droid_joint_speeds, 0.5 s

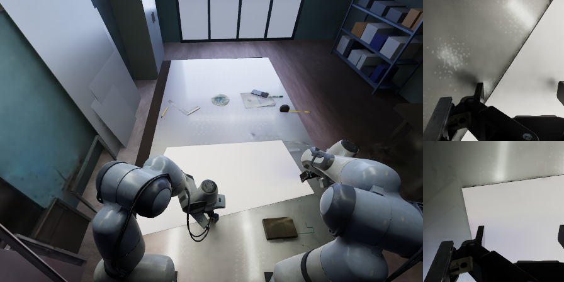R joints 9 -4 -34 -141 10 144 -41, 458 -486 174, 15 8 -99, -14 99 5, 88. L joints 0 14 -27 -153 41 164 -23, 333 74 8, 5 6 -100, 68 73 8, 88. Camera -128 31 1109, 68 1 -73, 1 -100 -1

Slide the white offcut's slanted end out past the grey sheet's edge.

[-0.25, 0.75, 0.21, 0.45, 0.43, -0.03, -0.41, 0.00, 0.06, 0.05, -0.06, 0.05, 0.11, 0.01, 0.45, 0.00]
